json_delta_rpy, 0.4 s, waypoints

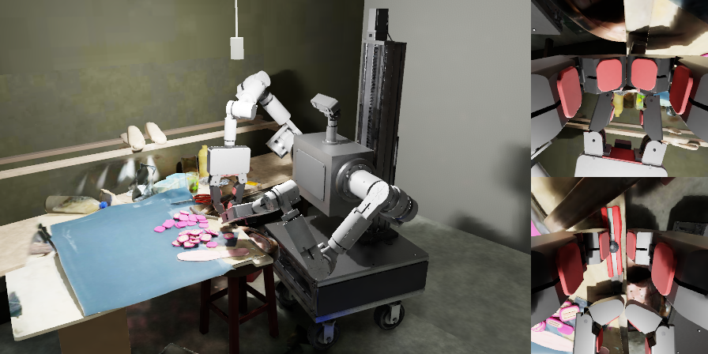R 448 -228 23, 8 0 -100, -100 -3 -8, 37. L 422 -143 29, -4 -86 -50, 100 -4 0, 1. Base. Camera 1002 1546 855, -36 -87 -34, -92 38 0

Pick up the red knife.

{"right": {"position": {"x": 0.3, "y": -0.1, "z": -4.3}, "rotation": {"roll": 0.0, "pitch": 0.0, "yaw": 0.1}, "grip": 0.48}, "left": {"position": {"x": 0.0, "y": 0.3, "z": 0.1}, "rotation": {"roll": 0.0, "pitch": -0.1, "yaw": -0.1}, "grip": 0.00}}
